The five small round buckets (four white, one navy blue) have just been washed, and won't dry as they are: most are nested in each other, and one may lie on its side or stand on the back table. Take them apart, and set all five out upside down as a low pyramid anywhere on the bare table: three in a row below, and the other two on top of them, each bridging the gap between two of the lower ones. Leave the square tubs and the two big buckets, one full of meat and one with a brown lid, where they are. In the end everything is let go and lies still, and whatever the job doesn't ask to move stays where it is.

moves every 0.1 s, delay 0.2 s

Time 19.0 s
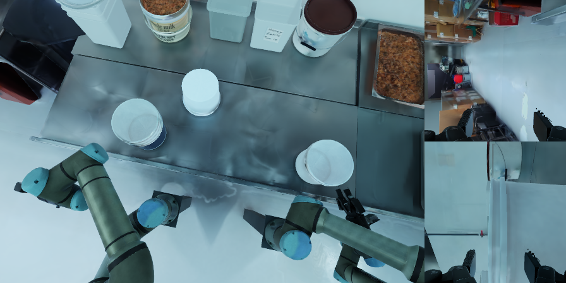C576 R651738256467498595499600502056 L317701250407535511535594497067

L499503489
L500502495
hold
hold
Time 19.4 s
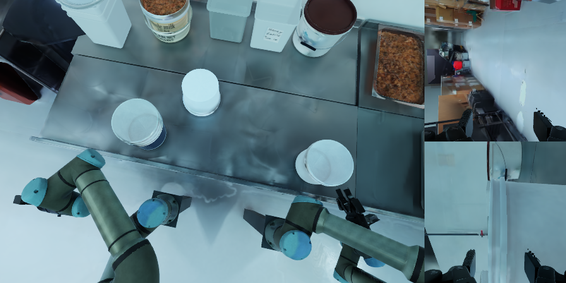C576 R651738256467498595499600502056 L316703243407535506535594499067

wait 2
R499500503
R499500507
R497500512
R496500516
R495499515
R496499512
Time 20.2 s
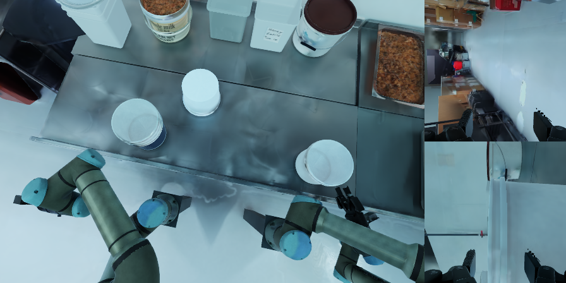C576 R650738260467498595499600502056 L316703243407535506535594498067

R498500507500501500460
R499500504500501500460
R500500502500500500460
R500500500500500500462
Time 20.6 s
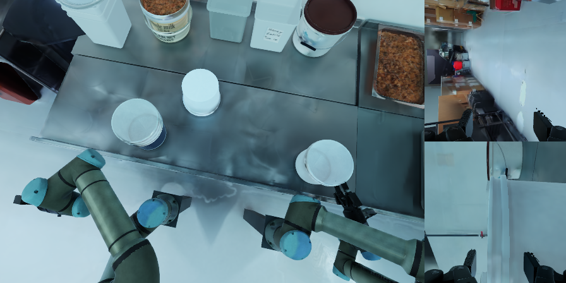C576 R649738263468497595499600502038 L316703243407535507535594498067

R500500500500500500471
R500500500500500500471
R500500500500500500471
hold
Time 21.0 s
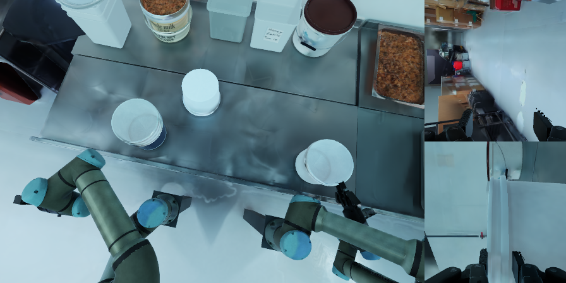C576 R649738263468497595499600502029 L316703243407535507535594498067

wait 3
R500494500 L495493500503497503480
R501488500 L490485499506494506480
R501471500 L481467498514486513481
R501459500 L475454496520481519500
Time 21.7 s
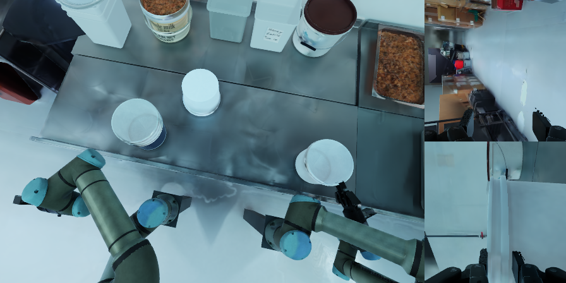C576 R649736263468497595499600502029 L315701243405532504532595503050

R500444500 L476444493529474524500
R500439500 L482444489533472525500
R498436501500499499490 L494454488538471524500
R497438502500498498490 L503464487540471522500
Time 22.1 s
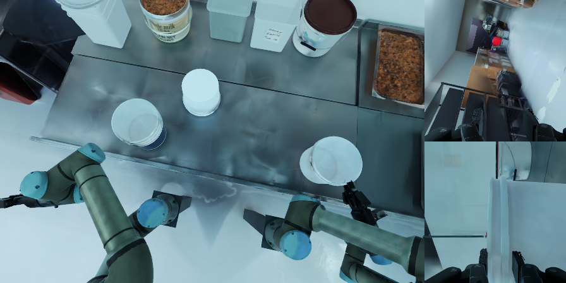C576 R650718263468497595499600503029 L307683240402507481499592538047

R484450509498490494490 L514482491542472519500
R473462516495483490490 L519493494543472518500
R455482524493470483490 L527510503544473515500
R445493527492462478490 L530520509545474513500
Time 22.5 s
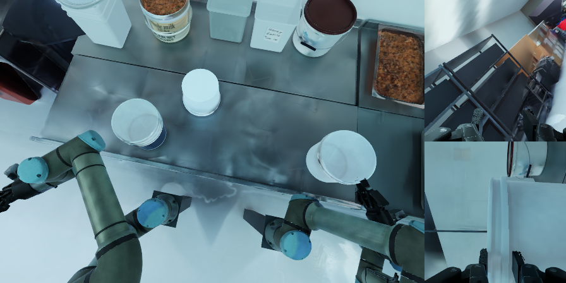C576 R645699266458502591505600500029 L310674237415500448457557570047

R438503525492455474490 L535533522545475509500
R439505522492455472490 L537539529545475507500
R445509516494455470490 L541544543543477503500
R450511512496456469490 L541545550542478501500
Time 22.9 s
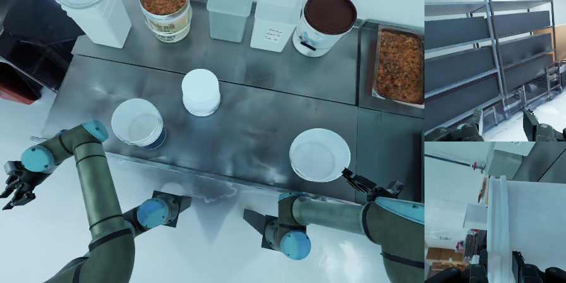C576 R624698274423528557535594501029 L323684243434526429428506569047

R463516508498458466490 L541542559538481498500
R473520507500460464490 L540538561535482497500
R489522512503463461490 L540532564531485495500
R497521518505464460490 L540528565530486494500
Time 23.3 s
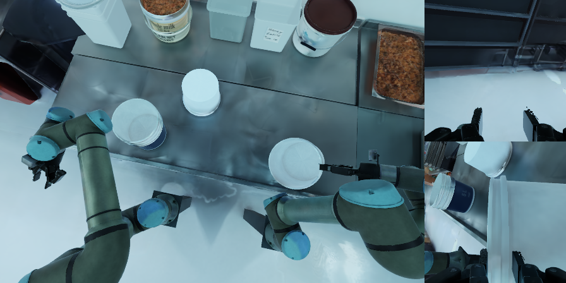C576 R609704278424564512564572527029 L338700263453561436413477543047

R504516530509467458490 L541523567528487492500
R505512539511468458490 L542519569527488491500
R502513552516470458490 L543513569525489489500
R497516560518472459490 L544509568524491489500
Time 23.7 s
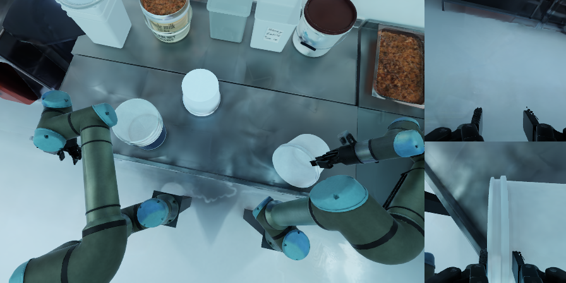C576 R609711287465594495572530563029 L352709288469585457405474517047

R486516567523475462490 L545503567522492488500
R479514570525478464490 L546499567522492488500
R467505569527481470490 L544498562519494487500
R460496568528484474490 L541501557517495488500
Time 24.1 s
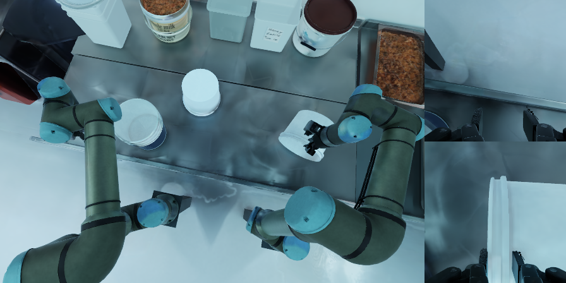C576 R605717311513597519549477584029 L369711313486597482401486500047

R449488559529486480490 L530508541512497491500
R443488552529487482490 L522512528509497494500
R433489539528488487490 L510514512504499497500
R428491531528489489490 L504511505
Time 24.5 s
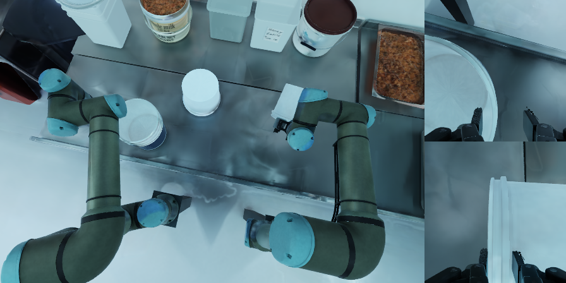C576 R588715333532577556521437575029 L381713330498600499400498493047

R423490517528490494490 L499506500
R422489508528490496490 L499503500
R425489497527491499490 L499500500
R429490492525492501490
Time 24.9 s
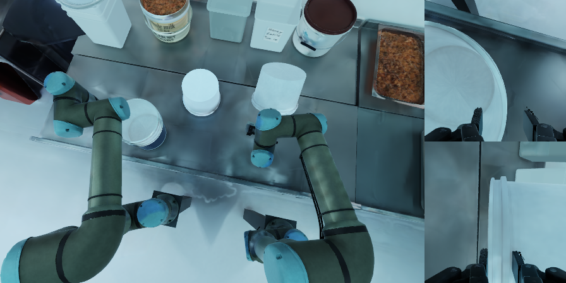C576 R560712342529548583505413549029 L382715331500600501400500493047

R446502492519494502490
R461514495514495503490
R483534504507497502490
R493545510504499501490
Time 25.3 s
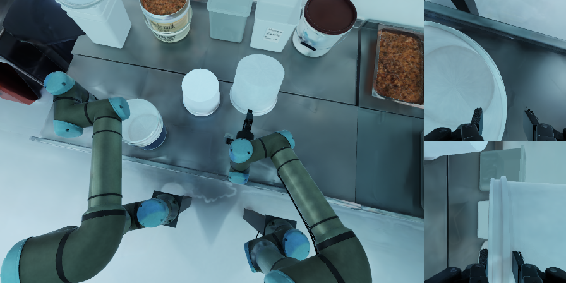C576 R539712339520525595503403525029 L382715331500600501400500493047

R502553516
R503554516
R504554516
R503555516
